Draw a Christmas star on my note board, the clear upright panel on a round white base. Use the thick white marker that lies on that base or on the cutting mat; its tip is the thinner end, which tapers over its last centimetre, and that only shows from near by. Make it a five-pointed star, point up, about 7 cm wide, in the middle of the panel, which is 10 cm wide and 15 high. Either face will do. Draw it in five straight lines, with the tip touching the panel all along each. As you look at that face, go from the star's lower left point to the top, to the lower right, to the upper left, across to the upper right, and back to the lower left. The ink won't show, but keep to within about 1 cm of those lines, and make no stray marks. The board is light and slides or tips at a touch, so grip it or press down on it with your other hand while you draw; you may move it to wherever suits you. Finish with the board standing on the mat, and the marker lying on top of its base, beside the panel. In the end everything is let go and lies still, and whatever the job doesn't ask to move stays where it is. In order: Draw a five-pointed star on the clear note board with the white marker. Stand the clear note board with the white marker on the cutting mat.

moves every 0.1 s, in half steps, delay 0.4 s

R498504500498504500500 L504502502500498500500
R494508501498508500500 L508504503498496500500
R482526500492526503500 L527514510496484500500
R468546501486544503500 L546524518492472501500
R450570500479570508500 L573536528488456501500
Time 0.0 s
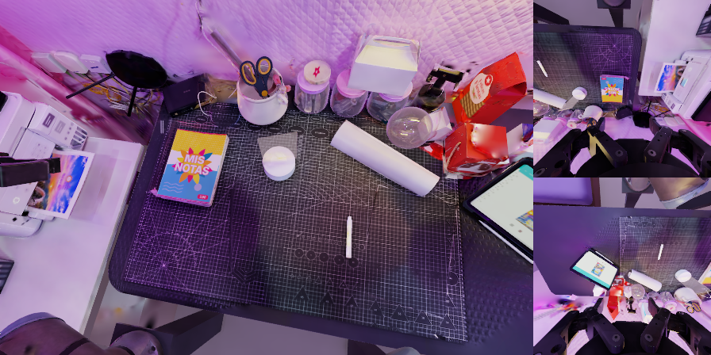C570 R602599260507589546401500516088 L398598294507588548401501514087

R436590499471592512500 L595546536486444499500
R424606498469608517500 L612554543484434499500
R416614499468616521500 L620558546482430498500
R412618499470622525500 L626560548482426498500
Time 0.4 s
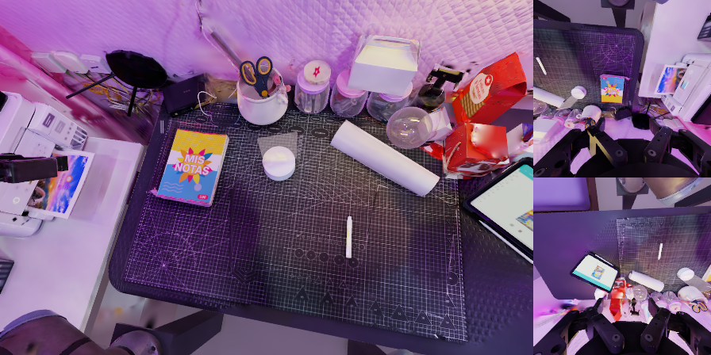C570 R600601260510590542403499525088 L400600295505588546400501509087

R407622498472626528500 L628562547482424496500
R403626498475628532500 L630562547481424494500
R402628498479630536500 L630564547483424493500
R402628498483628540500 L632564547483424491500
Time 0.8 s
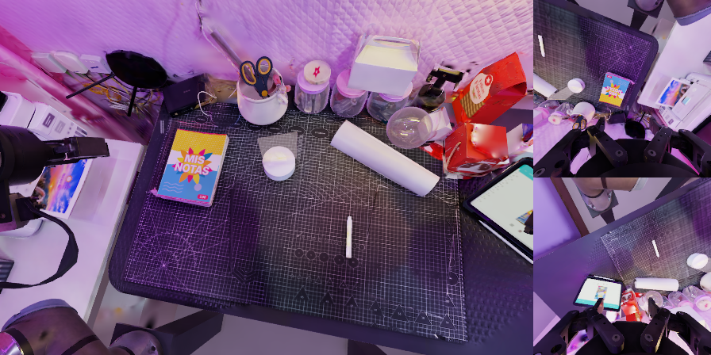C570 R591613260517595525421498562088 L413606300494592540401501483087

R402626498489628541500 L632564547483424489500
R402624500496626543500 L632564547485424487500
R404624500500626542500 L632564547485424487500
R404622502508624542500 L633564549487424485500
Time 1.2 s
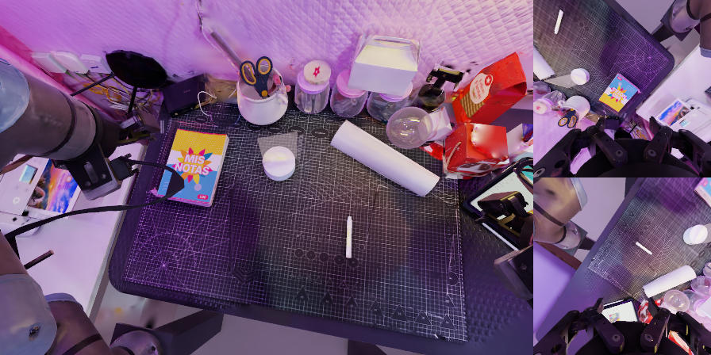C570 R580628260512599507463498593088 L428614305485595529412501453087

R404622504511624541500 L635566549487422485500
R406620506519624539460 L635566549489422483462
R406620506523626536460 L635566549491422483462
R408620506529626532460 L635564549493424483462
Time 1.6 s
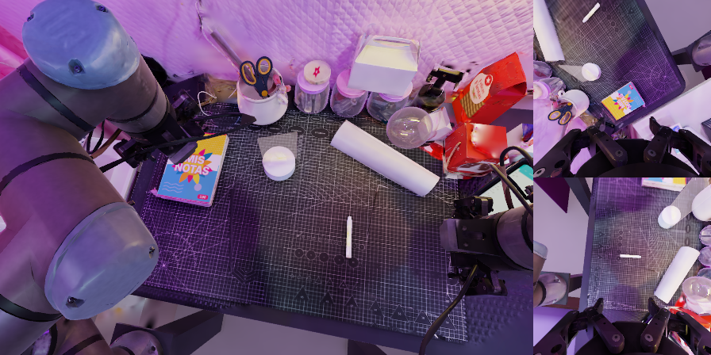C570 R568643260496600502516498599088 L444621311482597517431501427087

R406620506533624529490 L635564551494424480490
R406620506536624525474 L635564551494424480469
R408618504538624521488 L637564551496424480486
R414612501539618515500 L628560547498428480500
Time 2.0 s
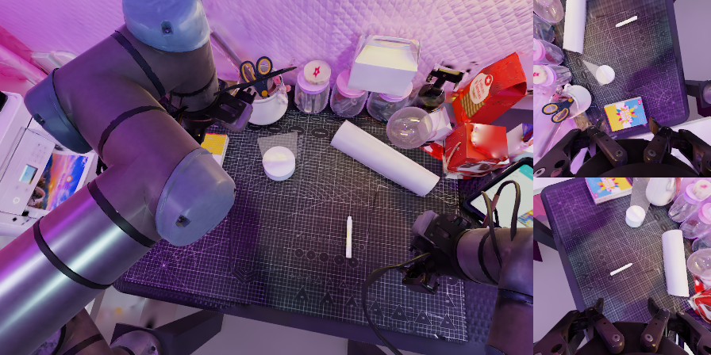C570 R557658261484598515564498577080 L460629317485599507458500409084

R418606499539612511500 L622558546498430482500
R432584498533592507500 L599546536501444484500
R446566497529574506500 L577536530501458488500
R463542495520550504500 L550522520501472492500
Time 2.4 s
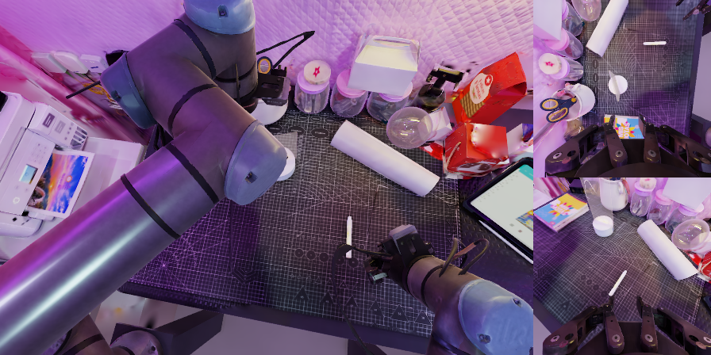C570 R546673262488593536594498535047 L476637323492600501489500401049

R478524496512530503500 L531514511500484496500
R488512497506516501500 L519506506500492498500
R494506499504508500500 L510502503
L506500501
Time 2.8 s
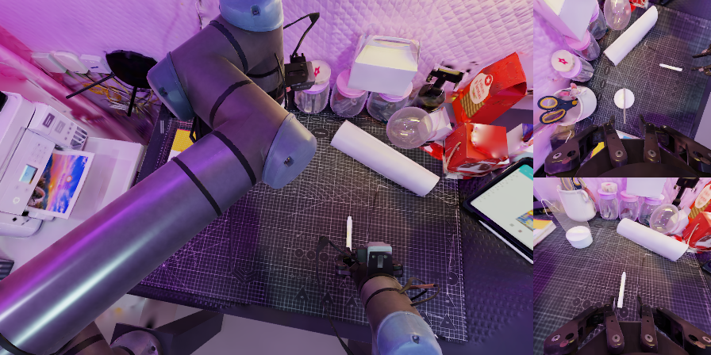C570 R538683263503587549600499496046 L488643328498600500514500401050

L504500502
hold
hold
hold
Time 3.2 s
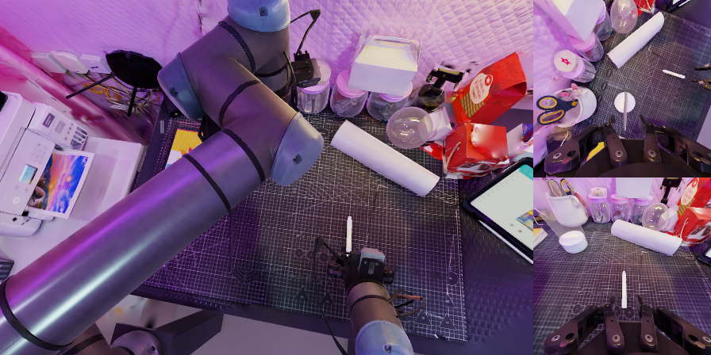C570 R536686262507585552599500487046 L491644329499600500519500402050

hold
hold
R500506502 L496504498500504500500
R500512504 L494508499500508500500
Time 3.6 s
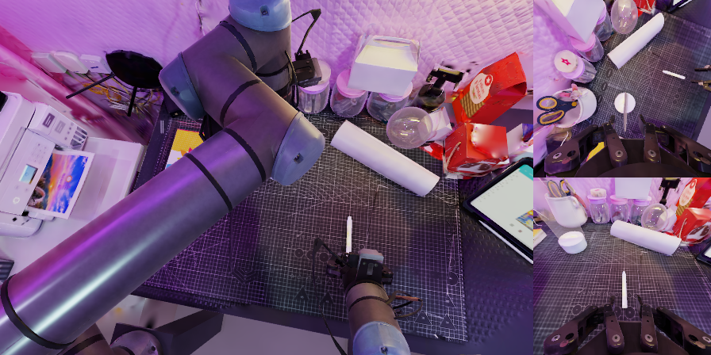C570 R536686262508585553599500486046 L491644329499600500519500402050

R501534516500498500500 L492530497500512500500
R504556528 L490548497500514500500
R505574540 L490562497500512500500
R506584550 L492572499500508500500
R506572544 L494564499
R505556536 L496552500
